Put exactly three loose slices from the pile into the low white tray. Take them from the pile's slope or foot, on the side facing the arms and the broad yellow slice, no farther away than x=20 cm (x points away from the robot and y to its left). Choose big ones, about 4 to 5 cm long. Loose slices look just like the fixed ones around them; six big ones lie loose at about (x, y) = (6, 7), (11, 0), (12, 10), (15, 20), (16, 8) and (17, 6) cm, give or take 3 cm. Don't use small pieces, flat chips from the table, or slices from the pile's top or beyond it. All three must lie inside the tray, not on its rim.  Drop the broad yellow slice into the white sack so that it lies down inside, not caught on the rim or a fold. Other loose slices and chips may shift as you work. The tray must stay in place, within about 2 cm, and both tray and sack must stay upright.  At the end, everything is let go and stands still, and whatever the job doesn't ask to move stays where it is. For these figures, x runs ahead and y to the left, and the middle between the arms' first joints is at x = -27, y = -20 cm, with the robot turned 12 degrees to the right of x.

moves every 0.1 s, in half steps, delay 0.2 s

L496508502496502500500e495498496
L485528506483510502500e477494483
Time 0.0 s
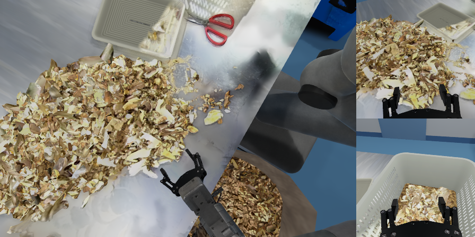C585 R553616426408529526527499596071e654640354 L499644237449556565579501561071e609620201

L473552513469522506500e455488468
L465570515455534509500e435480456
L461584512445542512500e420472450
L463588507437550514500e411462450
L466588496432556514500e406454453
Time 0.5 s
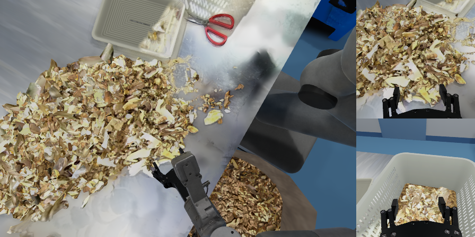C585 R553616426408529526527499596071e654640354 L493657238457571556588520542071e600616194

L468578483435558515500e408448461
L473568471439556513500e418448470
L479554466447550511500e429450477
L484536470461540508500e447460486
L491520480476524502500e467476493
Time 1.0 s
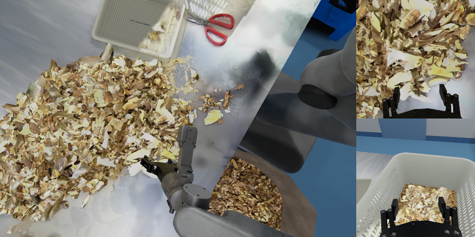C585 R553616426408529526527499596071e654640354 L485678233466591525589540477071e579605184

L496506493491508500500e486490499
hold
hold
hold
hold
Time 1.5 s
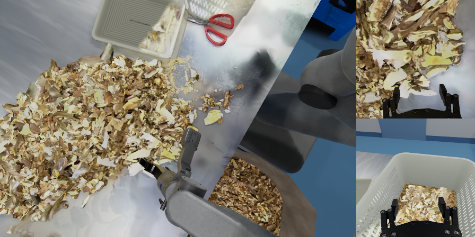C585 R553616426408529526527499596071e654640354 L483681230467593516583537459071e572600183

L498512501500502500480
L496524500500502500480
L497520499500500500487
L496514502
L493516504
L495514503
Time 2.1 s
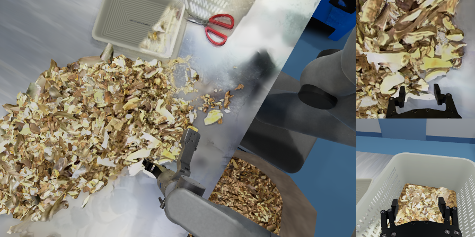C585 R553616426408529526527499596071e654640354 L483685230467593517583537458051e571601183

L494510501
L496506500
L498504501
L498502501500500500460
L498502501500500500460
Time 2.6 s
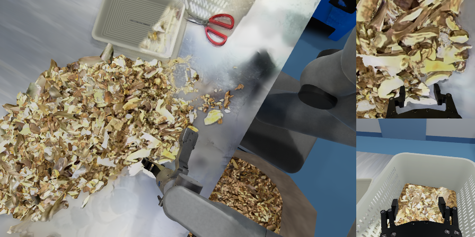C585 R553616426408529526527499596071e654640354 L482688230467593517583537458051e570602184

L500500500500500500461
L500500500500500500461
L500500500500500500461
L498494501
L500488500
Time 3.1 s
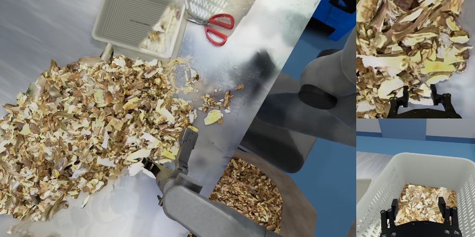C585 R553616426408529526527499596071e654640354 L482688230467593517583537458039e570602184

L499478503504500503490
L502472504505500504490
L502472504507500505490
L502472504507500505490
L502472504506500503490
L503472505506500503490
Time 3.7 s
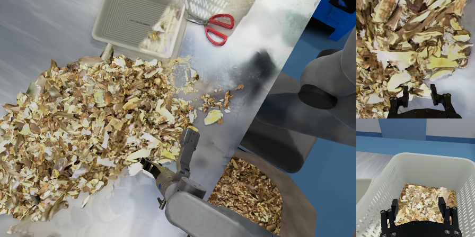C585 R553616426408529526527499596071e654640354 L481681231464591520582541460039e573601183

L502474504507500505490
L503474505507500505490
L502472508506500503490
L501472511506500503490
L501474511507500505490
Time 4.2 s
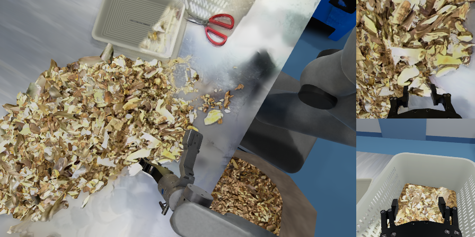C585 R553616426408529526527499596071e654640354 L481674232460588526580547462039e578601182

L503474510507500505490
L503472510506500503490
L501472511506500503490
L502480508
L503482510504500503490
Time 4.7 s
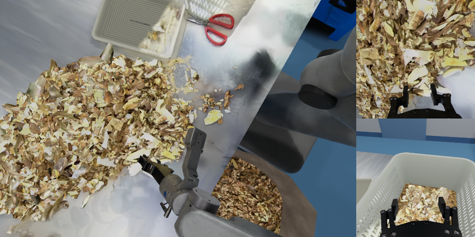C585 R553616426408529526527499596071e654640354 L481667235457585531578553465039e581602182

L502478512506500503490
L501476515507500505490
L501476515506500503490
L501474515506500503490
L501474515506500503490
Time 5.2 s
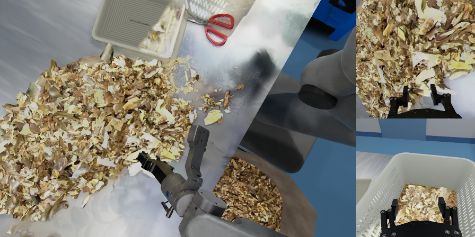C585 R553616426408529526527499596071e654640354 L481661238454581535576557468039e584603183

L501476515506500503490
L501476515505500504490
L502484508
L502494504
hold
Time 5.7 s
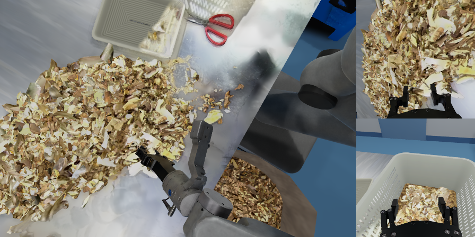C585 R553616426408529526527499596071e654640354 L481655242451578539574561471039e585604183

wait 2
L502502504502500499490e501502502
L500506512508496498490e500508504
L495512523514494497490e496518509
L491518537519490494490e492526514
L487522552525488491490e485532519
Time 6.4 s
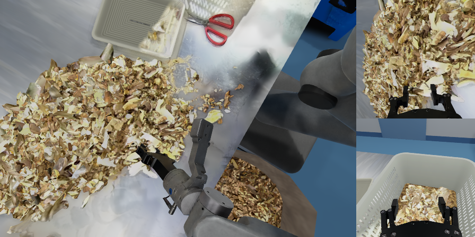C585 R553616426408529526527499596071e654640354 L481656244451577541575562474039e585606184

L485524565529486491490e482538526
L485526577533486489490e478542530
L486530592534486486490e472546536
L485530606533486482490e464548542
L486528621534486479490e456548549
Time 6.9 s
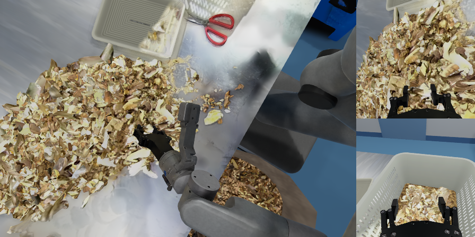C585 R553616426408529526527499596071e654640354 L478662260452569554582557499039e581614190

L488526634532488480490e452546554
L497526645530492479490e447542561
L503522653526496477490e439538567
L509516659521498475490e432530571
L517512661514500476490e426522574
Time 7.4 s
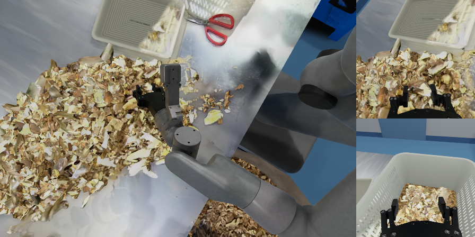C585 R553616426408529526527499596071e654640354 L477670293458561567590536523039e569625204

L525510659507504480490e426512577
L532508651500508484490e425504580
L537506639495510487490e425494580
L538506625488512491490e424484578
L533508607484512495490e426474577
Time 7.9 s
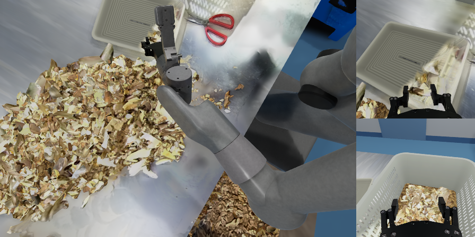C585 R553616426408529526527499596071e654640354 L484675332472563572596515524039e551629222

L527506588479510500490e431466574
L517508566475510504490e437460568
L506504549473510510490e444456565
L494502531473506513490e449452557
L485500519474504514490e455450552
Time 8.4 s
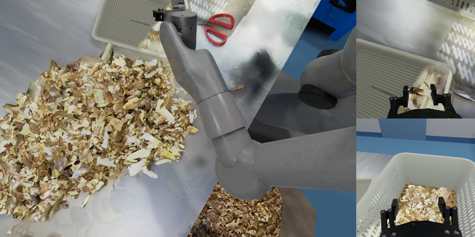C585 R553616426408529526527499596071e654640354 L492679354480577561598515513039e534622241

L474496507476504518490e463452545
L470494500477504517490e469456540
L470492496479502516490e474460532
L472490495484500513490e482468526
L477490495490500510490e487476518
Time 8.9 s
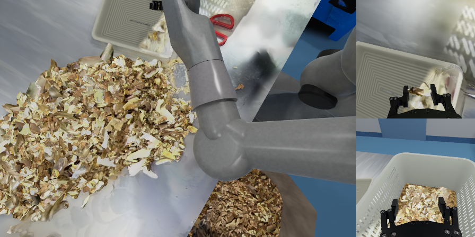C585 R553616426408529526527499596071e654640354 L488679357472586543596529504039e525611252

L484494495492500507490e492486511
L491496500e497494506
L496498502
hold
hold
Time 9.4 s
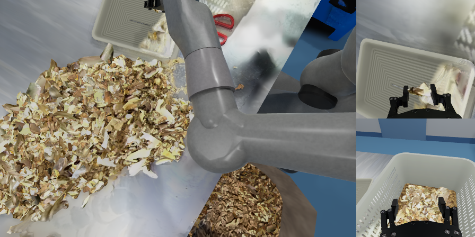C585 R553616426408529526527499596071e654640354 L484678356467587537594535502039e522606256

hold
L498512501
L500524500
L502532499
L502532499
L502530499
L502522499
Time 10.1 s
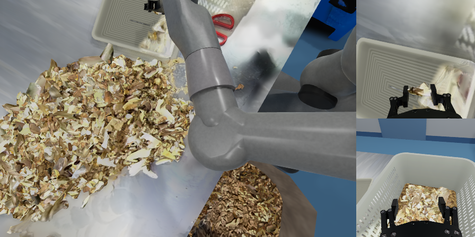C585 R553616426408529526527499596071e654640354 L483682356467587537594535502039e523607257

L502514499
L502510499
L502508499501500502514
L502506499501500502513
L503502501502500499511e496494500
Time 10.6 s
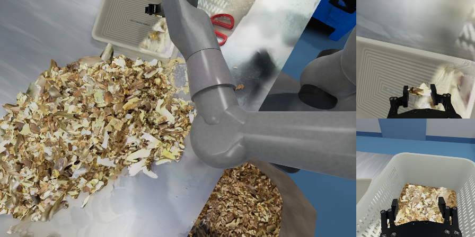C585 R553616426408529526527499596071e654640354 L483686356466587537593535502039e524609258

Le496492500
L496498500
hold
hold
L502488499
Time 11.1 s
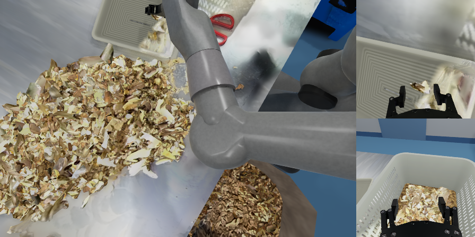C585 R553616426408529526527499596071e654640354 L484686356466586537593536502051e524608257

L500476500
L496476502
L498476496500500500479
L503474489500500500479
L501470490500500500486
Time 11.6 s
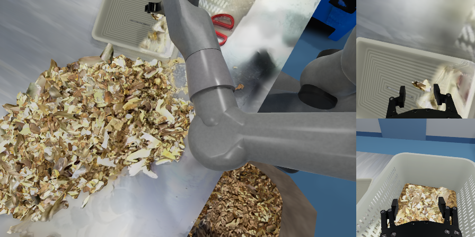C585 R553616426408529526527499596071e654640354 L484683356467587537594535502047e523607256

L501472490
L501470490
L500472488
L500472488e485476485
L501476490e486474487
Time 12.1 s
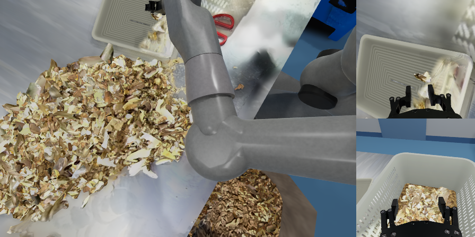C585 R553616426408529526527499596071e654640354 L485676353467587537594535502030e521605253

L495484496
L499496498
hold
hold
L500498496499502503500e498496496
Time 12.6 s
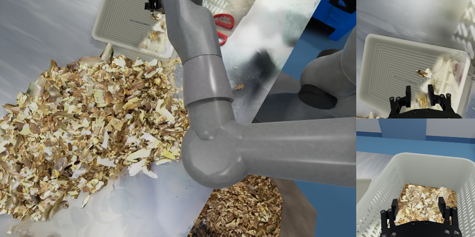C585 R553616426408529526527499596071e654640354 L485673351467587537594535502030e519601250

L502496483494512506500e492482486
L507496467489526508500e485464472
L511498441481536511500e479448457
L521508409472544511500e479436445
L529516377465546507500e483430436
L536524344457546501500e491426430
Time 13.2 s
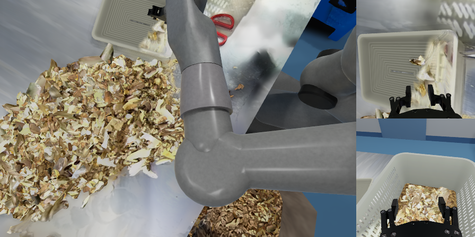C585 R553616426408529526527499596071e654640354 L488673342469589534589539477030e516594244

L541526320452542496500e499428428
L544522310452534492500e506436428
L548514317455528488500e512446434
L545506339460522490500e515456444
L538500377470514491500e514468458
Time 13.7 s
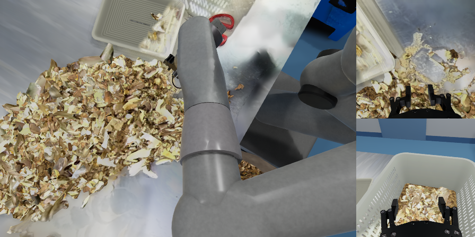C585 R553616426408529526527499596071e654640354 L500680299481598505572517433030e515578227

L526496427483508493500e511482474
L510496472494504497500e505492488
L503498496
hold
hold
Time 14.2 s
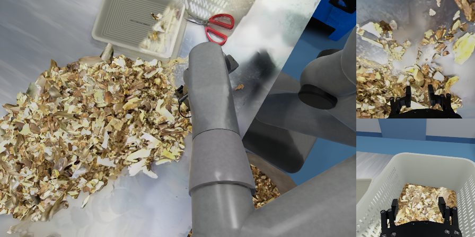C585 R553616426408529526527499596071e654640354 L507680277487598488566500425030e518572219

hold
L499512498500498500500
L501524497500496500500
L504530495500494500500
L504530495
L503522496
L501518497
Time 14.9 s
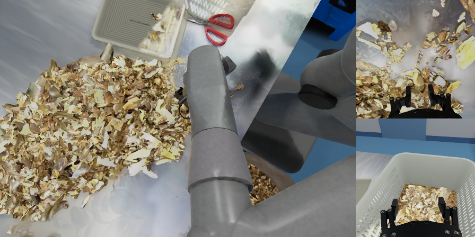C585 R553616426408529526527499596071e654640354 L507684276487598488568500426030e517574219

L499518498
L501516497
L502512499
L500508500
L500506500
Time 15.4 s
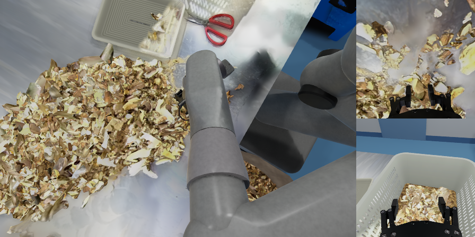C585 R553616426408529526527499596071e654640354 L506688275487598488568500427030e517576220

L500504500500498500469
L502504499500498500469
L502502499500500500478
L502502499500500500478
L500502500500500500478
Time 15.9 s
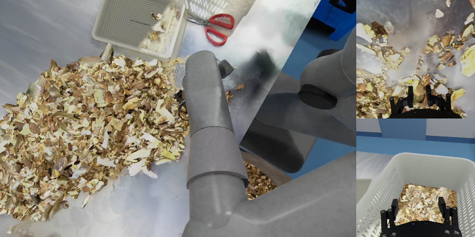C585 R553616426408529526527499596071e654640354 L506689275487598488569500427022e517576221

L500496500
L502490499
L500480504
L495472507
L492470511
L493470513
L493470513
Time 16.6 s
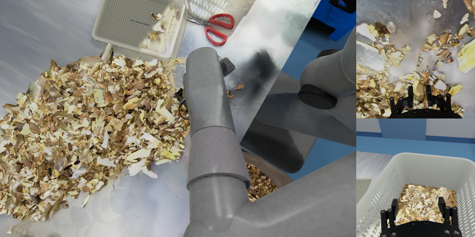C585 R553616426408529526527499596071e654640354 L507685276488598488568500427022e517575220

L493470513
L496480509
L498490505
L499496503
hold
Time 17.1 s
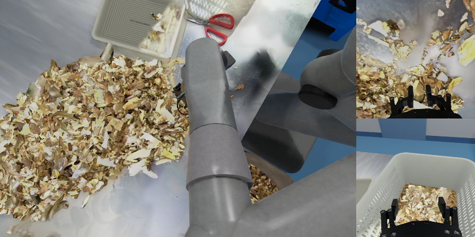C585 R553616426408529526527499596071e654640354 L505680278487598488568500427022e517572221

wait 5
L491500509501500502490e499504503
L472498540506504506490e493512517
L448498581511506512490e490526535
L435494619518506517490e487540552
L434492647523506517490e489554563
L440490662526504513490e495566571
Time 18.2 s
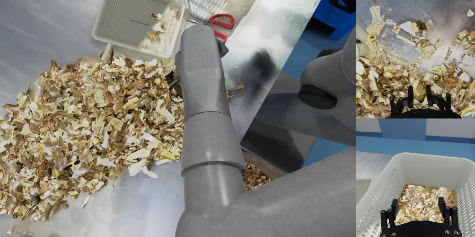C585 R553616426408529526527499596071e654640354 L497678291480598494566509426022e516576226

L452492663530498509490e503576573
L466498651530492504490e513580570
L478506628526488497490e521580568
L489516602521486493490e528576560
L496524573518484490490e530564547
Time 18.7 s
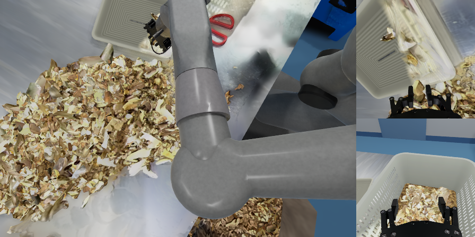C585 R553616426408529526527499596071e654640354 L482675331469593518565534432022e516593244

L504528545512486489490e525550534
L503520523506492494490e518530520
L505510509e508512507
L503504501
hold
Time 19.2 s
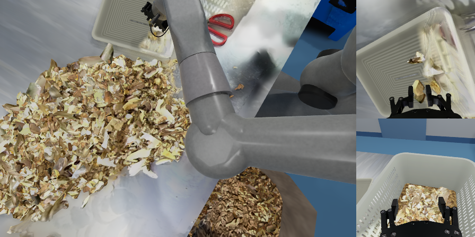C585 R553616426408529526527499596071e654640354 L481679345472593525574538444022e521605254

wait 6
L500512500
L500524500
L503530501
L503530501
L503530501
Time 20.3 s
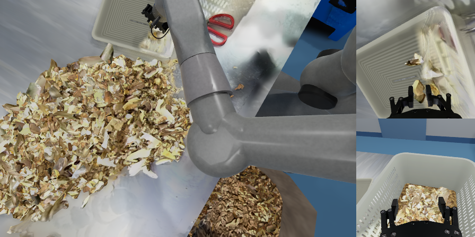C585 R553616426408529526527499596071e654640354 L481682345472593525574538444022e522607254

L503522501
L503514501
L501510502
L501506502500500500527
L501502502500500500527
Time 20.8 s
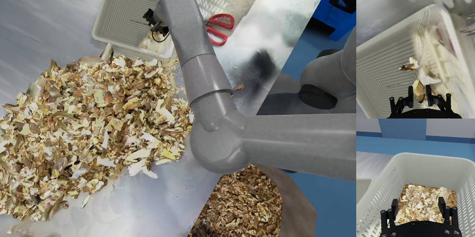C585 R553616426408529526527499596071e654640354 L481687345472593525574538444022e524609255

L501500502500502500522
L501500502500502500506
hold
hold
hold
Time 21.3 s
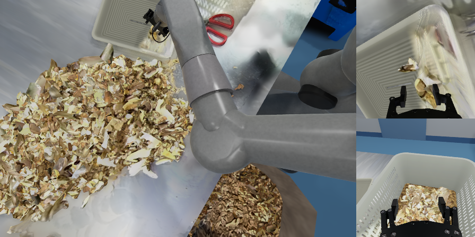C585 R553616426408529526527499596071e654640354 L481688345472593525574537444048e524609255

L501488502
L501476502
L498476501
L499478494
L503476489
L502472487
L503470489
